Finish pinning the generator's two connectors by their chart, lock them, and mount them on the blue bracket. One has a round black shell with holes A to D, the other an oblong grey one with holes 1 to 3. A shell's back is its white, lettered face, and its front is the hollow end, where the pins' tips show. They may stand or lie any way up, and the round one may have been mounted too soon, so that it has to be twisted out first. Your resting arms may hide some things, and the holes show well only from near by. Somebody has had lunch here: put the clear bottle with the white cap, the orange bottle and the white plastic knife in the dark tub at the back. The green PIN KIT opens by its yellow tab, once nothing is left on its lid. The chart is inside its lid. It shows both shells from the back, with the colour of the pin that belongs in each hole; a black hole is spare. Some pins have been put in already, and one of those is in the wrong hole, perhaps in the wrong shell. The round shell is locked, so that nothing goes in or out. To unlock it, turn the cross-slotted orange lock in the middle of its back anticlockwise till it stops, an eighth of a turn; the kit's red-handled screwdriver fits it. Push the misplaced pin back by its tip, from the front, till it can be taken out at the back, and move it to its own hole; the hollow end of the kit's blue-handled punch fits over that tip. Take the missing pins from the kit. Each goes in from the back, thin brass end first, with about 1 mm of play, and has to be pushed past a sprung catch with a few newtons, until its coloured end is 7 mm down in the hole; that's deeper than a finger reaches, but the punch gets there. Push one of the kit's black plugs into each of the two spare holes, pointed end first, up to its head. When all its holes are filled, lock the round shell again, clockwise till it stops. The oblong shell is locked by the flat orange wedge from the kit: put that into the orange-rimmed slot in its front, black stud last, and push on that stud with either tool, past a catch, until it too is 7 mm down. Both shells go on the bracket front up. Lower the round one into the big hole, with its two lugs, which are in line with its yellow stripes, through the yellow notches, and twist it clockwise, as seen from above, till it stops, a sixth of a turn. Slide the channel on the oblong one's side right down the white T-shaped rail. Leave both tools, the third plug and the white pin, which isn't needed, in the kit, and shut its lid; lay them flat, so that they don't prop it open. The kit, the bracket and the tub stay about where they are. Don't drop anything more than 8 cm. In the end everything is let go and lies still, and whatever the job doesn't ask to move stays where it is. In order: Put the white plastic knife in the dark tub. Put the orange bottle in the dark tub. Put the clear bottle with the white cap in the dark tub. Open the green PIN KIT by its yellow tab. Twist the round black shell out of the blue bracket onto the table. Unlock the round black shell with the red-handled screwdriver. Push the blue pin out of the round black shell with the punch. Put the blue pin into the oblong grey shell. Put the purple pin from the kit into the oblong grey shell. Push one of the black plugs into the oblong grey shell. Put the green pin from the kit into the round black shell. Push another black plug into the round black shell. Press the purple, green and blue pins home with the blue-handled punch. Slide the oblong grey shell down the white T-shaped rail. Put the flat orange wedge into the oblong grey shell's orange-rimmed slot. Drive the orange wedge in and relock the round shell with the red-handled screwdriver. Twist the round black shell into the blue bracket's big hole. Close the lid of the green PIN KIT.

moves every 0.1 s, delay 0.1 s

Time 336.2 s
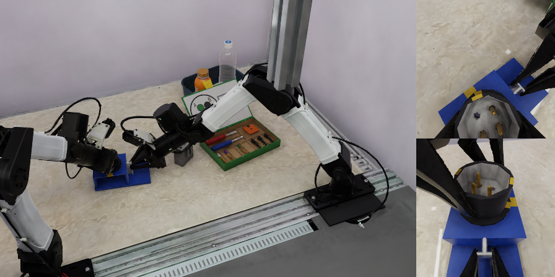C541 R444722476416551483480499598016 L431714474528572563591500459056

L489501503502476499490
L492502503502478498490
L494502502502481498490
L495502502503485499490
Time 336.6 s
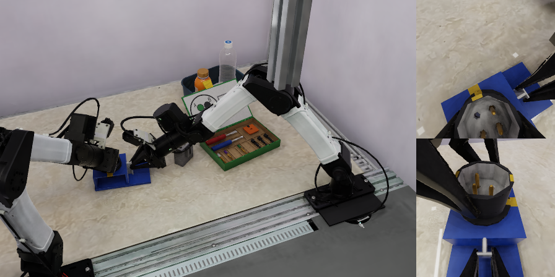C541 R444722476416551483480499598016 L431714474518573566597500475056

L496502502503489500490
L496502502503492500490
L496502502503494500490
L496502502503496500490
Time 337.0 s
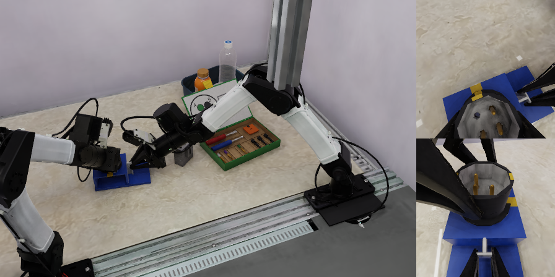C541 R444722476416551483480499598016 L431714474512573568599499483056

L496502501503497500490
L497502501503497500490
L497501501503498500490
L497501501
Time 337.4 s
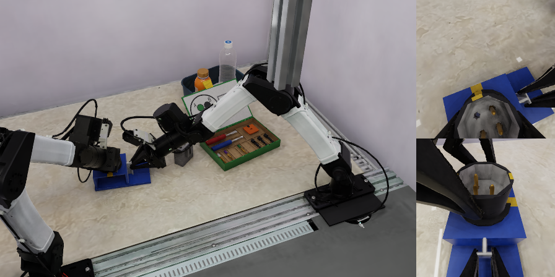C541 R444722476416551483480499598016 L431714474512571569599499484056

L497501501
L497501501
L498502501
L498502500
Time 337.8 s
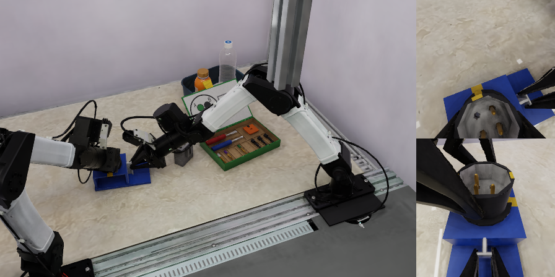C541 R444722476416551483480499598016 L431714475512570570599499485056

L498501500
L498501500
L498502500
L498501500
L499501500
L499501500
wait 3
L498493500
L498484501
L499476500499501501490
L500468500499503500490
L500463501500503500490
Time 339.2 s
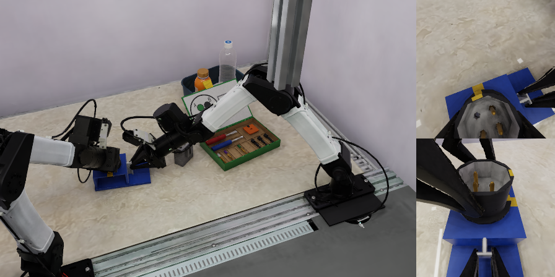C541 R444722476416551483480499598016 L431713474511571569599499485056

L500461502502503500490
L501471501501503500490
L500481501
L501488501
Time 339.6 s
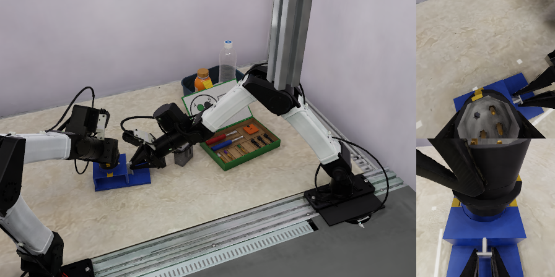C541 R444722476416551483479499598016 L431706475511571570599499485056

L501488501
L502487502501503500490
L502486503502503499490
L503487503502503499490
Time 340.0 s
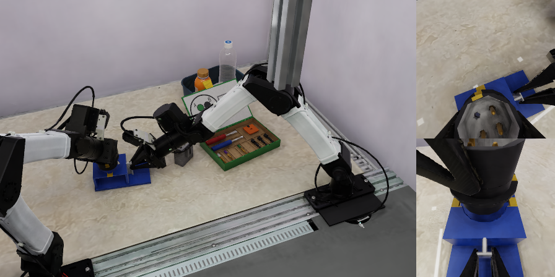C541 R444722476416551483480499598016 L430706474511572568599500484056

L503489502502502499490
L503494501
L503499500
L502501499
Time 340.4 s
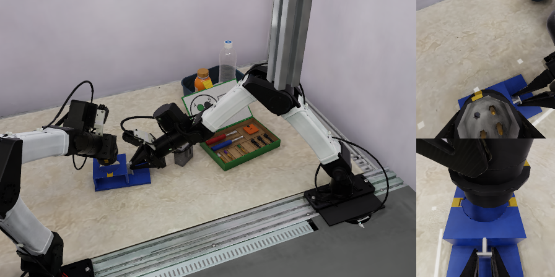C541 R444722476416551483480499598016 L430702475512570570599500483056

L501502499
hold
hold
hold
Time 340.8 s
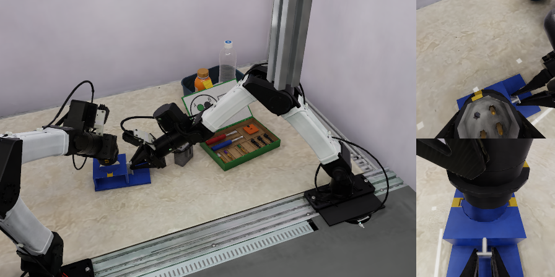C541 R444722476416551483480499598016 L430702475512571570598500483056

R501500500499501500525
R500499500499501500525
R501500500500500500523
R500499500
hold
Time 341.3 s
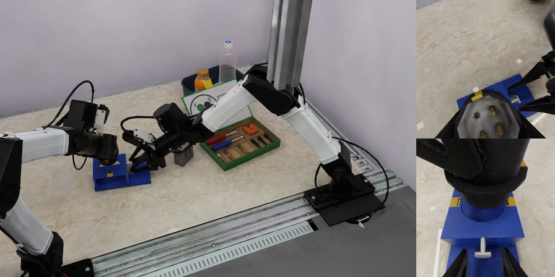C541 R444722476416551484480499598040 L430702475512571570598500483056

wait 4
R510492503
R520484506499500500500
R528476505499501500500
R530461506499502503500
R522446504499506507500 L502489500
R516443500498509509500 L503478500500500499490
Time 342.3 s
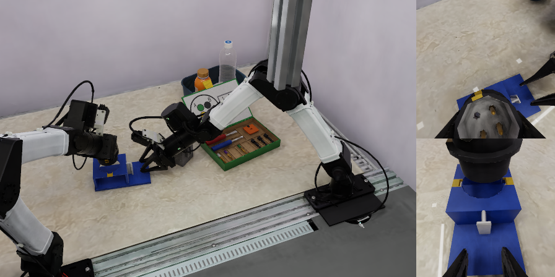C541 R452722477418554485482501598040 L430702475512571570598500483056

R512448498496516510500 L509467505501498494490
R510453500493521511500 L513457511503496489490
R509454498491524513500 L521454517505494482490
R508450497490525516500 L528458518504493477490
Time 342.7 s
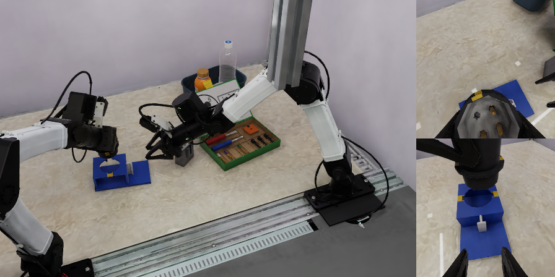C541 R457711478413550494495504600040 L431695477513568572599496485056

R509445500489525518520 L532461518502493473490
R511443503488526520520 L535461520501493471490
R514443504487525521532 L536461521501493469490
R517445504487524522519 L537461520501493468490
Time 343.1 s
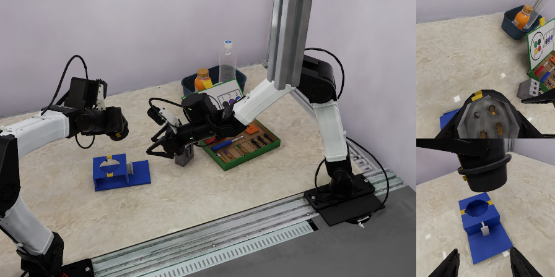C541 R460702476409541508515513598062 L439684483522561576597475491056

R519448503486523523514 L537459519501494468490
R521449504485523523500 L538457519501495467490
R523450504484522524500 L538457520500496467490
R525451504484521525500 L539459519500497467490
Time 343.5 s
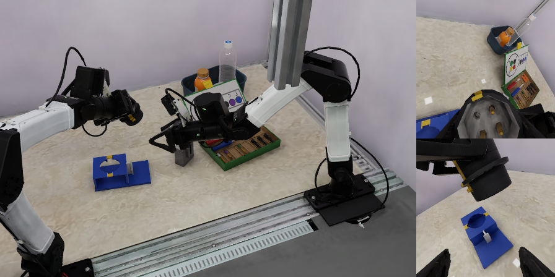C541 R465692477407529523531528591079 L448675487533553578587450497056

R527453505483520525500 L539464517499498467490
R529455505483519525500 L540468516499499467490
R531457505482518526500 L540472515498500467490
R533459505482517526500 L540473515498501467490
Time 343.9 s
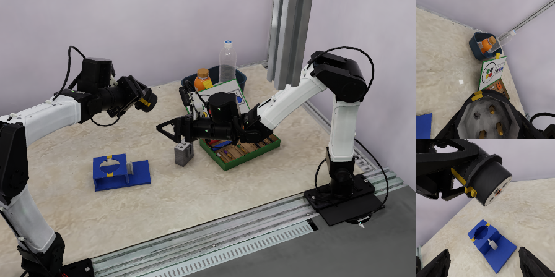C541 R472682477408516535539546580079 L457668492543544579570429502056

R534462505482517526500 L540475513498502466490
R535464506482516526500 L540476512498503466490
R536467506481515526500 L540477509498504466490
R538470506481514526500 L540481507497505467490
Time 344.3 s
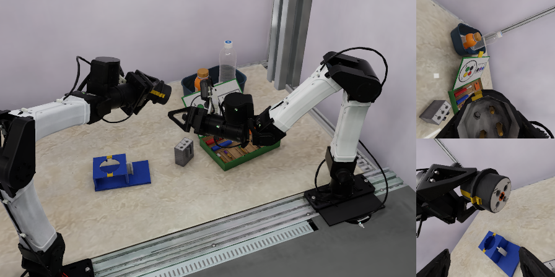C541 R481674478411505546538565566079 L466666495553533578547412505056

R539472506481514526500 L539485504495506467490
R539475506481513526500 L538489501493507468490
R540477506481513526500 L535493498492508469490
R540481507480512526500 L534495496492508471490
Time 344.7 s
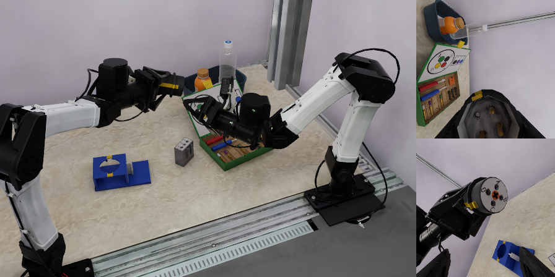C541 R491668479417495556529581550079 L476663497563520575521403509056

R540483507481511526500 L528495495493507476490
R539486507481510525500 L523494496495507481490
R529490505486508519500 L515493497497505487490
R522492503489506514500 L510494498499504491490
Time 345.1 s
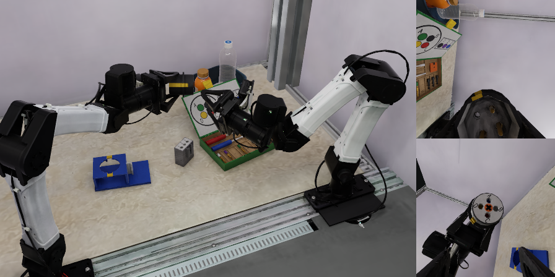C541 R501664481425488565515593534079 L482662496570511571500401515056

R517495502492504511500 L508498498500503495490
R509497505494503507500 L507501498500502497490
R503497508496502505500 L506503499
R497497510497501503500 L506504499
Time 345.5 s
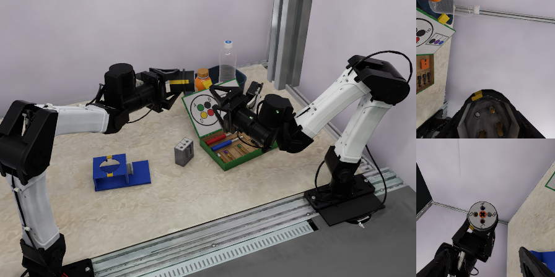C541 R505663483429486570507596526079 L483660496571507570496401514056

R496497508498501503500 L506504499
R494496507 L504503499
R490496505 L502501499
R489495506
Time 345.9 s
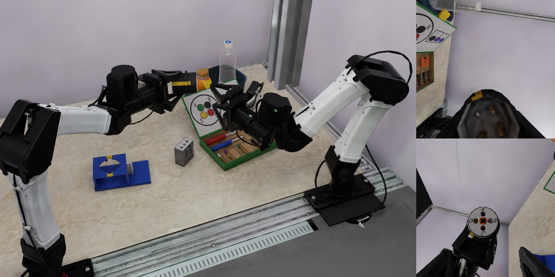C541 R505663485431487571506597524079 L484662496572507569495401515056

R489495506
R489496505
R491497503
R493497501
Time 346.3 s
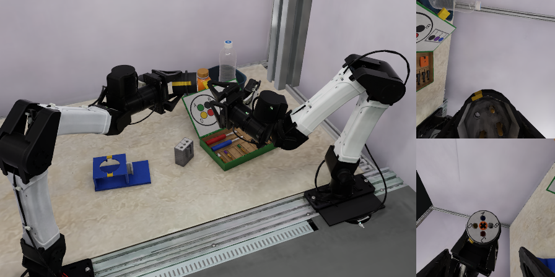C541 R503662488432486572505597524079 L485661496572507569495401515056

R494498500
R494498499
R495498499
R495498500
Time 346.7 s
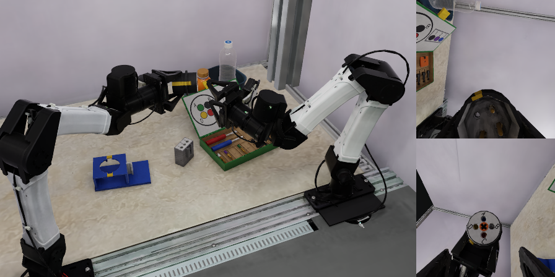C541 R502662488431486571505597524079 L485661496572507569495401515056

R496499500
R497501500
R498502500
hold
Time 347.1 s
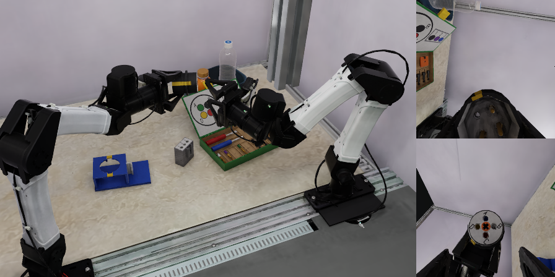C541 R501661488431486571504597524079 L485661496572507569495401515056

hold
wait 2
R498498502
R496498505501500500500
R489497511
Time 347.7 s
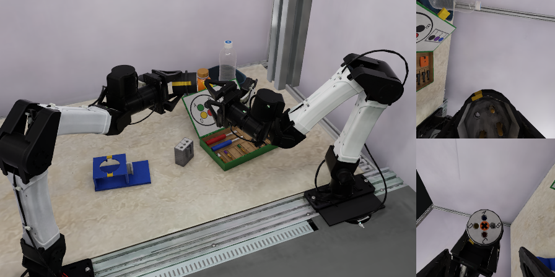C541 R501661488431486571505597524079 L485661496572507569495401515056

R485497515501498499500
R486497512
R487498509501497500500
R488499506501497500500
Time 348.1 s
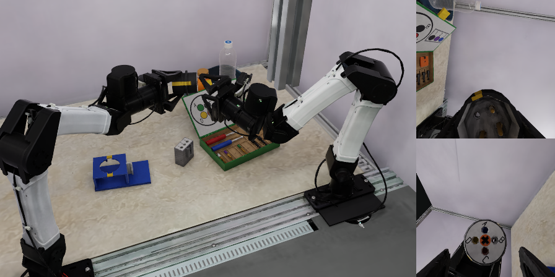C541 R497660493431486571505597525079 L485661496572507569495401515056

R488500507
R490498507
R494497504
R494497503
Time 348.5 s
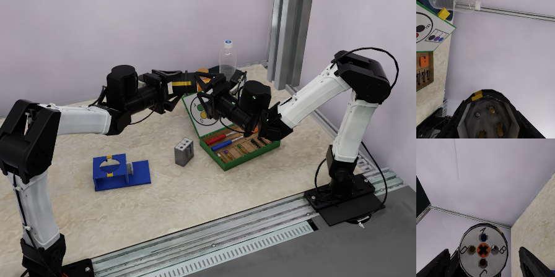C541 R494660495430486570505597525079 L485661496572507569495401515056

R494499503
R493499505
R495499504
R496499503
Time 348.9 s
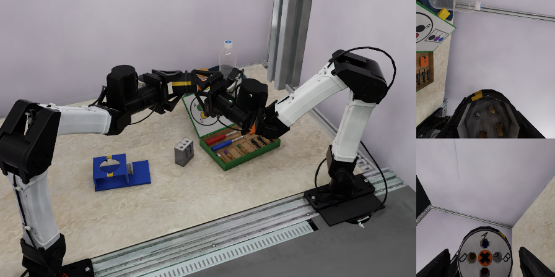C541 R492660497430485569505597525079 L485661496572507569495401515056

R498499501
hold
hold
hold
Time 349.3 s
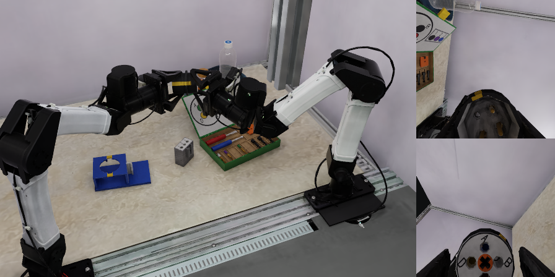C541 R491660497429485569505597525079 L485661496572507569495401515056

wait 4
R500499500500499500460
R500499500500499500460
R500499500500499500460
R500499500500500500460
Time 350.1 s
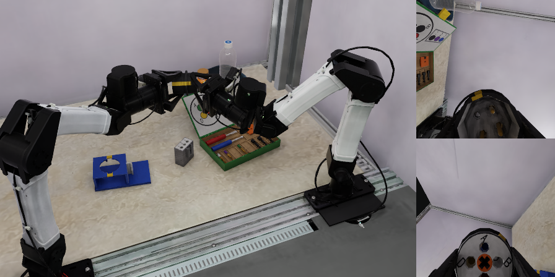C541 R491660497429486569505597525056 L484662496572507569495401515056

R501499500500500500460
R501499500500500500460
hold
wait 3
L500500500500501500524
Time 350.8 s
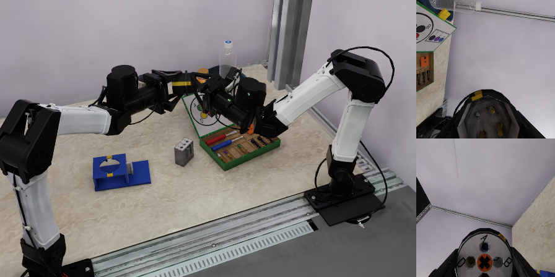C541 R491660497429486569505597525056 L484662496572507569495401515056

L500500500500501500524
L501500500500501500523
R501496500
R502494500500500503490
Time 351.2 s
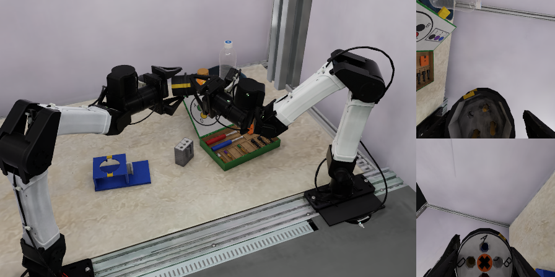C541 R491661497428488569508597525056 L485662495572507569495401515079

R502493500500500503490
R502493500500500503490
R502494500500500503490
R502494500501500503490
R502494500 L496499499
R501495500 L492499497500499500500
R501498500 L484498489
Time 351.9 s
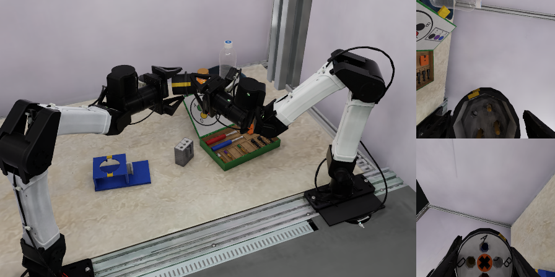C541 R491660497429486569506597525056 L485662495573507568495401515079

L477498481
L471498475
L469495474
R502503496500499496490 L476498480
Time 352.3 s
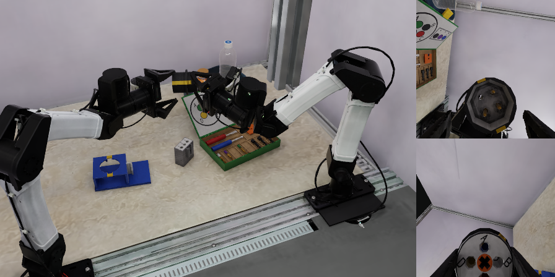C541 R491659497429485569504597525056 L479660490572506569495401515079

R504503492500499493490 L483503485
R510504484501497486490 L490507492
R514508477501496479490 L494511496497500502500
R517515470502495471490 L496511498497499502500
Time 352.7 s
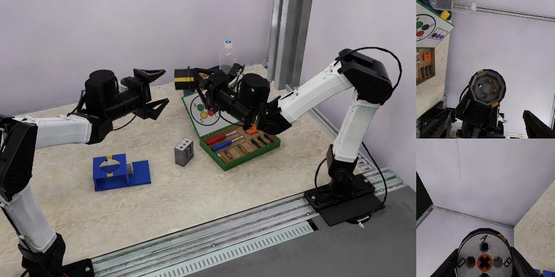C541 R494656496428485568505597526056 L475658486573504569493401513079

R517524468502495466490 L496510498497499501500
R517532470503496462490 L496509499497499501500
R517534472503497460490 L496510499497499501500
R517530473504498461490 L496508499
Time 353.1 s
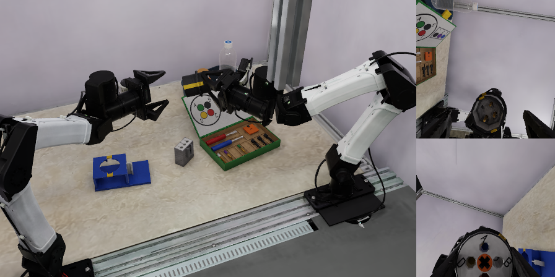C541 R500654486421499562521594528056 L475659486573505568494401514079

R519524474505498462490 L497505499
R519527476506499463490 L497502500
R517532478507499462490
R513540481508499462490
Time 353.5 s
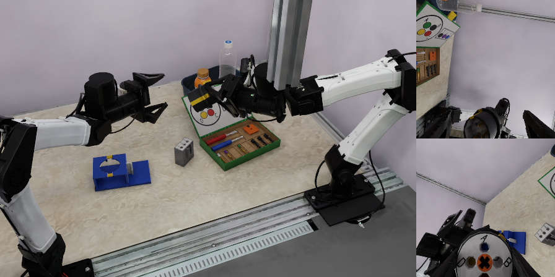C541 R503657477420519556543584533056 L474660485572507569494401516079

R508544483509499463490
R500552485510499463490
R495556485511498464490
R491556488511498467490
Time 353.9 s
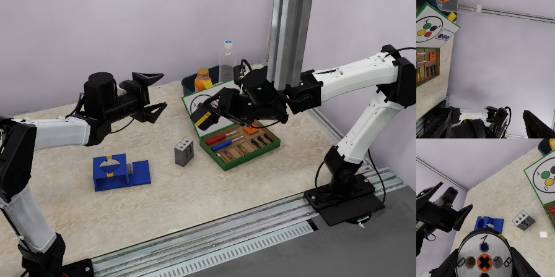C541 R503666470425539553563566540056 L474660485572507569494401516079

R489552490511498470490
R490542492510498476490
R487540491510497477490
R486541490510496477490
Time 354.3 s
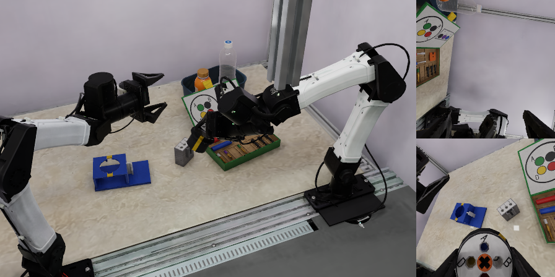C541 R499680467434553553576547546056 L474660485572507569494401516079

R486538490510495478490
R486543489510494476490
R487544489511494475490
R487540489510494477490
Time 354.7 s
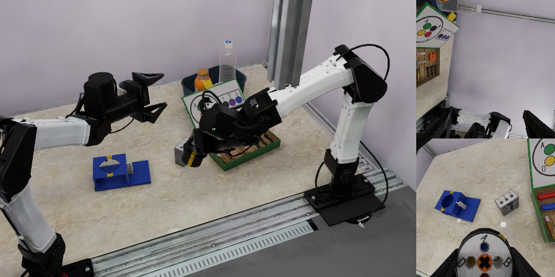C541 R493691464442561554580532551056 L474660485572507569494401516079

R488543489510494477490
R491543490510494477490
R495537492510495480490
R498535493509496483490
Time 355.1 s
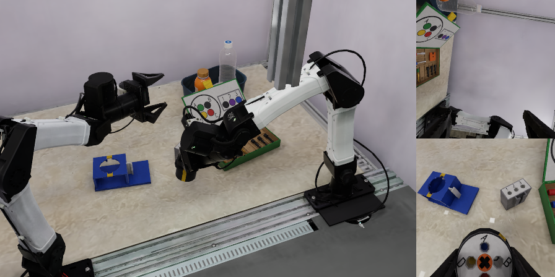C541 R486702461449567554581516556056 L474660485572507569494401516079

R503532496508496485490
R504527497507497488490
R504524498507498490490
R504522499506499492490
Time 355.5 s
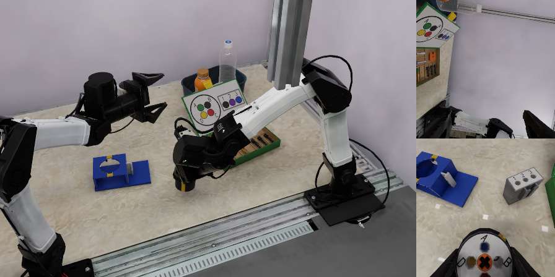C541 R485710460454570554580508559056 L474660485572507569494401516079

R504520499506499494490
R505519499506499494490
R506520500506499494490
R508523500506499493490
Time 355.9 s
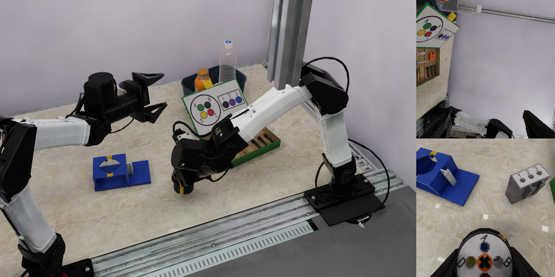C541 R484711459453570554580509559056 L474660485572507569494401516079

R510525500507499492490
R512526501507499491490
R513525501507499491490
R513521501507499491490
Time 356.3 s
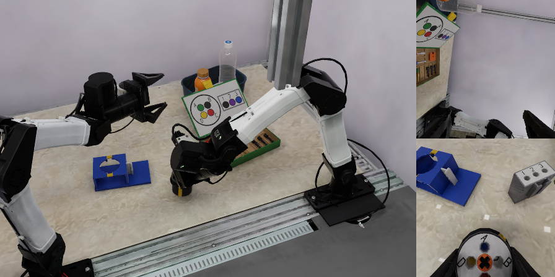C541 R483713459452570553580509559056 L474660485572507569494401516079

R512519501507499491490
R512518501507499491490
R512518501507499491490
R512517501507499491490
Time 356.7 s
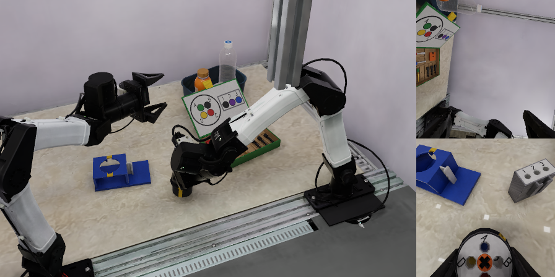C541 R483714459452570553580509559056 L474660485572507569494401516079

R512515502506500492490
R511510504506501494490
R508503506505501496490
R506501506504501498490
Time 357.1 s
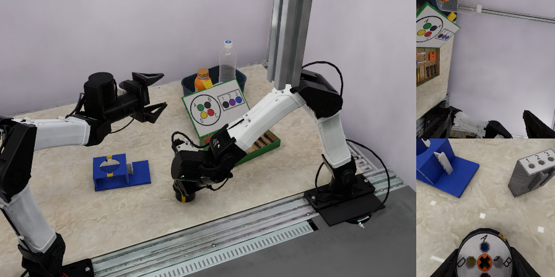C541 R485718458455571555579503561056 L474660485572507569494401516079

R504501504
R502500503
hold
hold
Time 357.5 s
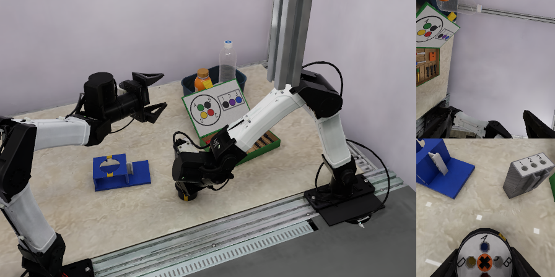C541 R486718459457569557580500560056 L474660485572507569494401516079

hold
R501500500499500500524 L504499495502499502500
R501500500499500500524 L507498489503499504500
R501500500499500499523 L510497477506496510500
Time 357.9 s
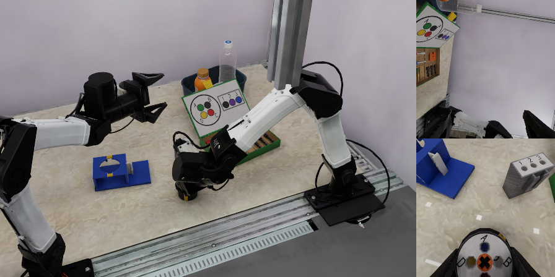C541 R486719459457569557580500560067 L474660485572507569494401516079

R499498500 L511494465510494515500
R499494497 L509492456513492520500
R500490494 L503493456515490523500
R504480489 L494500460514488526500
